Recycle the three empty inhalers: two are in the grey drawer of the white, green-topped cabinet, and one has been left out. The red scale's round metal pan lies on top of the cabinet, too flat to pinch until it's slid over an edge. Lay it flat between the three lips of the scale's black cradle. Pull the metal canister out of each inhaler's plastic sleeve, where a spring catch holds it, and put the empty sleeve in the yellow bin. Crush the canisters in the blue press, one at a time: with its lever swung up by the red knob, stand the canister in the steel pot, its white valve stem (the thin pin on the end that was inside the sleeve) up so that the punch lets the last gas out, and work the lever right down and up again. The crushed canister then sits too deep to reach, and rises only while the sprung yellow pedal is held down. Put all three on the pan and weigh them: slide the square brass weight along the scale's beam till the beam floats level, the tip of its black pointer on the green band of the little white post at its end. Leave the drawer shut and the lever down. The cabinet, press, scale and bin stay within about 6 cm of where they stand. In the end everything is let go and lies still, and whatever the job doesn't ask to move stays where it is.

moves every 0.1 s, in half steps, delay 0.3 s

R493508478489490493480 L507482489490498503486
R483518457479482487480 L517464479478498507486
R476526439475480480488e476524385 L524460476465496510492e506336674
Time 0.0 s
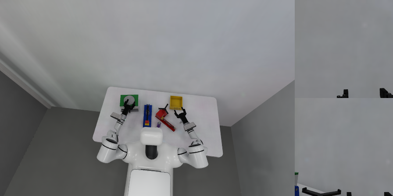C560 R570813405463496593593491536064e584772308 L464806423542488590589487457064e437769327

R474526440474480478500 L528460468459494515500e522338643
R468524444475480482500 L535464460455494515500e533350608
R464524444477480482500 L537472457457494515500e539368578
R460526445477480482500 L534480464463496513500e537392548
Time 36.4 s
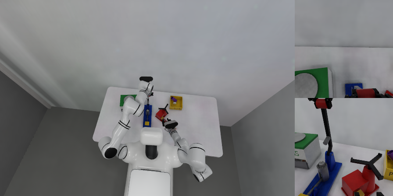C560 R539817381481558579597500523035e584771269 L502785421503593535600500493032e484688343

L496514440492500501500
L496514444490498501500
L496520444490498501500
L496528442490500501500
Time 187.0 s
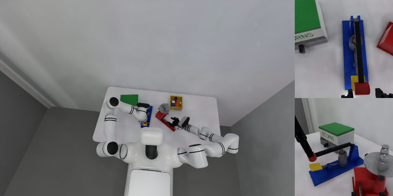C560 R549818379440557556568500573046e624733304 L494816375504598520598500481047e446705360

L500482500
L500484500
L500490500
L498496502
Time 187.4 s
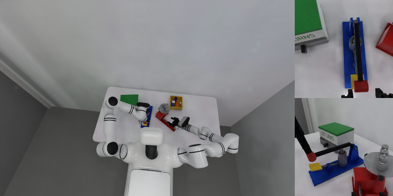C560 R549818380440557556568500573046e624733305 L494813375504598520598500481047e446702360

hold
hold
hold
hold
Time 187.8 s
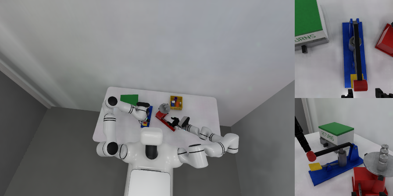C560 R549818380440557556568500573046e624733305 L494812374504598520598500481047e445701360

hold
hold
hold
hold
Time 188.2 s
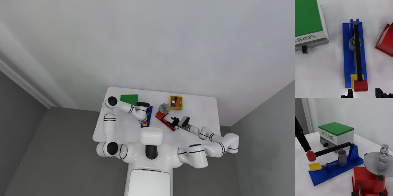C560 R549818380440558556568500573046e624733305 L494812375504598520598500481047e445701360

hold
hold
hold
hold
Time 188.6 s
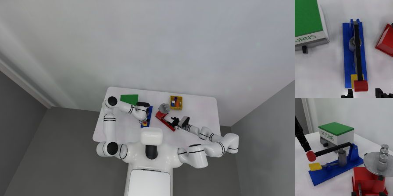C560 R549818380440558556568500573046e624733305 L494811375504598520598500481047e445701360

hold
hold
hold
hold
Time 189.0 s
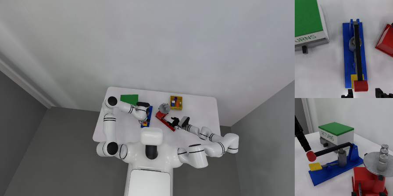C560 R549818380440558556568500573046e624733305 L494811375504598520598500481047e445701360

done
